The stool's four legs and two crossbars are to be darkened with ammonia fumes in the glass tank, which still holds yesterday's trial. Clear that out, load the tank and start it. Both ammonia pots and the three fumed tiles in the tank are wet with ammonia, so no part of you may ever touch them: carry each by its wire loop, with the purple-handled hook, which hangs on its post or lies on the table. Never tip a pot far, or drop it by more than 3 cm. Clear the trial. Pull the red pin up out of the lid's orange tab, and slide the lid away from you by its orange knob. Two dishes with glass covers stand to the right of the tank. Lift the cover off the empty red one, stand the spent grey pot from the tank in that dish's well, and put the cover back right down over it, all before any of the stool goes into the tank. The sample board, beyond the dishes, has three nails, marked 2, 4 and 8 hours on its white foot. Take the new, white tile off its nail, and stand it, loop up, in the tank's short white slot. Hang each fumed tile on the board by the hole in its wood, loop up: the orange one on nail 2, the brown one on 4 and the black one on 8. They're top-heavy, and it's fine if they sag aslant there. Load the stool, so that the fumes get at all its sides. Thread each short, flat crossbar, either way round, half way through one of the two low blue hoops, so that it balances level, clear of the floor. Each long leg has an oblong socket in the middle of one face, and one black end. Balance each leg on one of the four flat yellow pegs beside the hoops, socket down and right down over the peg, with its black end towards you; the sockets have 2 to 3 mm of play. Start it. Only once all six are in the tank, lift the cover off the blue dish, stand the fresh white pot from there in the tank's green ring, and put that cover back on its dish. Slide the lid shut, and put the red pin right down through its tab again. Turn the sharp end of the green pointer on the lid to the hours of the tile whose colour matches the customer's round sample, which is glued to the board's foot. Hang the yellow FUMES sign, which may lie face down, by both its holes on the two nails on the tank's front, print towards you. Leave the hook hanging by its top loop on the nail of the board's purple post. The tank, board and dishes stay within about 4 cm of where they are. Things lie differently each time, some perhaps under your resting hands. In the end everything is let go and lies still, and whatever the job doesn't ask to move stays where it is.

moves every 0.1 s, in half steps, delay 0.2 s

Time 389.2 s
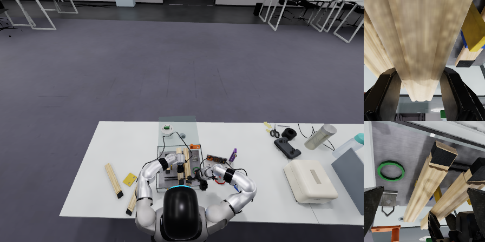C549 R524735340476594525408486464079e575683310 L503744370498591542400502492034e466692326

R506510505511492483500e494512510 L496496505
R502504504506498492500 L497496503
R502500504 L500498503
R499498504
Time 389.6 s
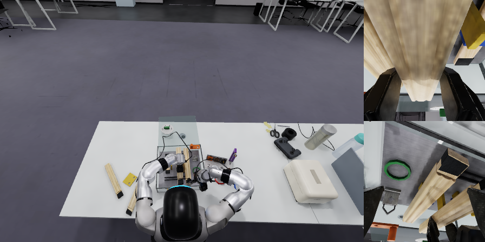C549 R525737340485594530409499458079e574684312 L502744371498590543400501492034e466692326

hold
hold
hold
hold
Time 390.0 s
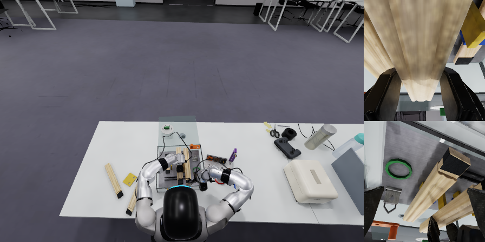C549 R525737340485594531409500458079e574685312 L502743371497590544400500493034e466692326

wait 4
L499500502
L497500503
L497500503
L497502503
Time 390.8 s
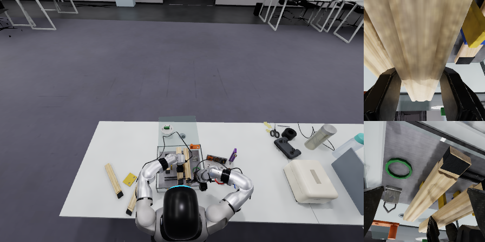C549 R525737341486594531409500458079e574685312 L502743371498590544400501493034e466692326

L499502504501500498490
hold
L499504502
L497504500
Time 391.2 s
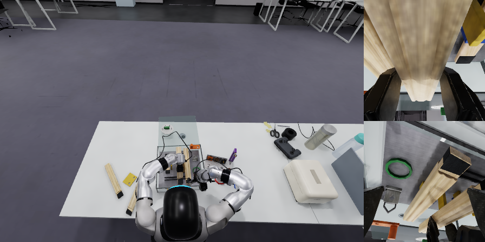C549 R525737341486594531409500458079e574685312 L502743372498590544400501494034e466692326

L497506500
L496508499
L497512497
L497514497
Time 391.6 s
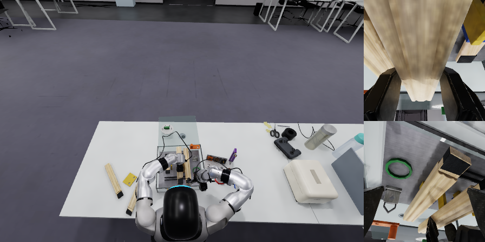C549 R525737341486594531409500458079e574685312 L502743372498589545400501494034e466692326

L497516497
L498518499
L498520499
L498518499
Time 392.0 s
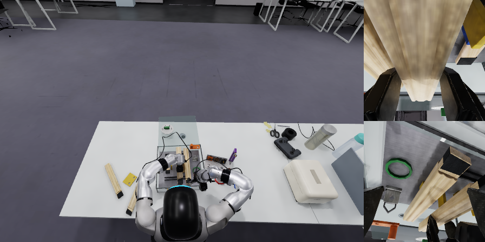C549 R525737341486594531409500458079e574685312 L502745372498589545400501494034e466693326

L496518499
L497520497
L497518497
L498518499
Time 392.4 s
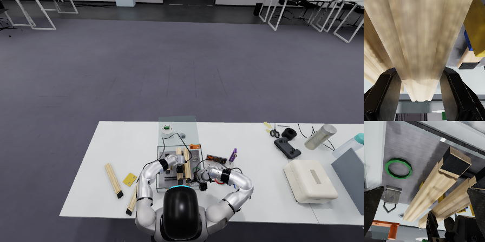C549 R525737341486594531409500458079e574685312 L502747372498589545400501494034e467694326

L497520500
L497518497
L497512497
L497508497
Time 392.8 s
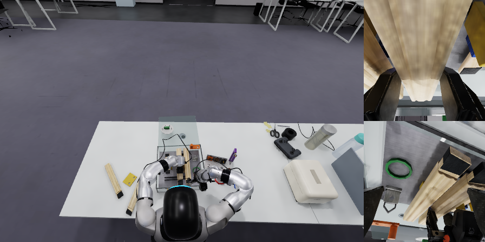C549 R525737341486594531409500458079e574685312 L502749372498589545400501494034e467695325

L497506497
L498506496
L498506496
L497506497
L497506497
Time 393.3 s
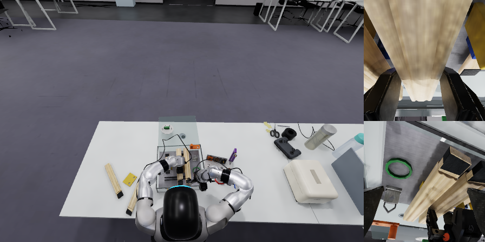C549 R525737341486594531409500458079e574685312 L502750372498589545400501493034e467695325

L500500500500500500490
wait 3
L500500500500500500514
L500500500500500500507
L500500500500500500505
hold
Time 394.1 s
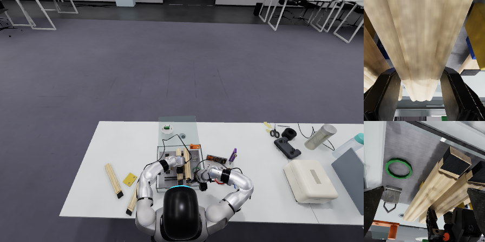C549 R525737341486594531409500458079e574685312 L502750372498589545400502493039e467695325

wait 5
L501490498
L501484496
L502480491
L503480490
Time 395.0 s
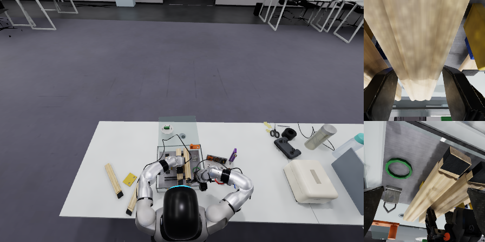C549 R525737341486594531409500458079e574685312 L502749372498589545400501493041e467695325

L506480487
L506480487
L506472484
L507464480
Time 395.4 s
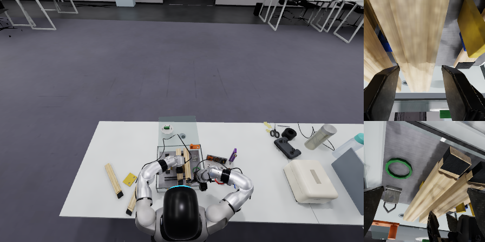C549 R525737341486594531409500458079e574685312 L501746371497589546400501493041e465694325

L508460478
L510458477
L510472482
L508488488
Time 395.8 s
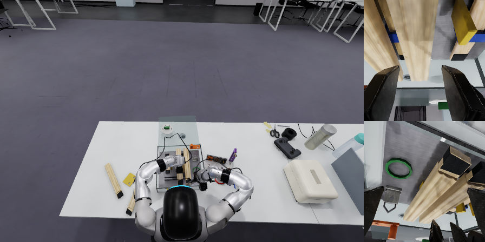C549 R525737341486594531409500458079e574685312 L501740369497589546400500493041e463691325

L505498494
L504498495
L503500497
L504500495
